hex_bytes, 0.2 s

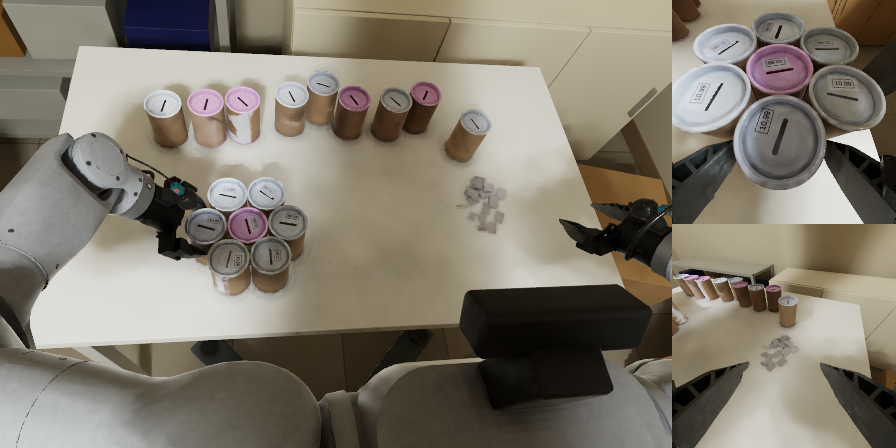R 547 672 408, -37 58 72, 89 1 45, 82. L -136 786 376, 57 82 5, 10 -1 -99, 81. Camera 856, 12 88 46, 99 -14 0

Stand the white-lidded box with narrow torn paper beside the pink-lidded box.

80080080080080080000080F8006EB80A7FD7FA000
